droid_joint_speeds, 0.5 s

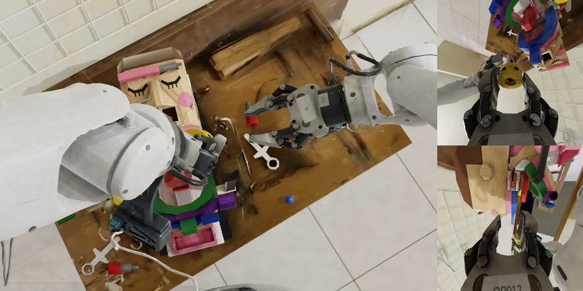R joints -29 -34 -9 -81 127 40 26, 412 -112 264, 10 92 -38, -99 8 -6, 35. L joints -14 -66 25 -108 149 -24 36, 372 -19 375, 14 -35 -93, 70 70 -15, 50. Camera 175 1 1114, 25 -6 -97, -25 -97 0

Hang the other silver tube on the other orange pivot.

[0.00, 0.00, 0.00, -0.01, 0.00, 0.00, -0.01, 0.71, 0.10, -0.45, 0.04, 0.53, -0.04, 0.04, 0.26, 0.69]
